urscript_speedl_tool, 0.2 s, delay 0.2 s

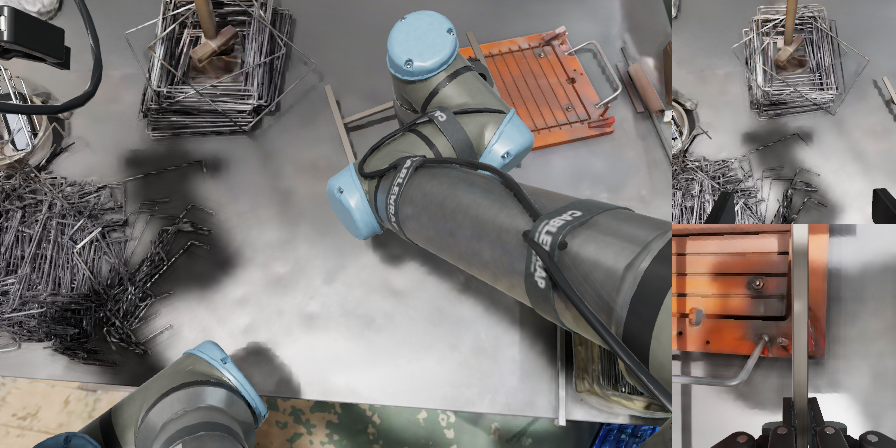R 123 713 465, 18 96 20, 27 15 -95, 10. L -314 359 346, 6 88 47, 99 -1 -10, 88. Camera 775, -4 91 42, 100 4 0

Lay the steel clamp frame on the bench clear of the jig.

speedl(in_tool([-0.013, 0.009, -0.001, -0.01, -0.01, 0.00]), a=5) # right
rq_move(255) # right
speedl(in_tool([0.000, 0.000, 0.000, 0.00, 0.00, 0.00]), a=5) # left
rq_move(0) # left
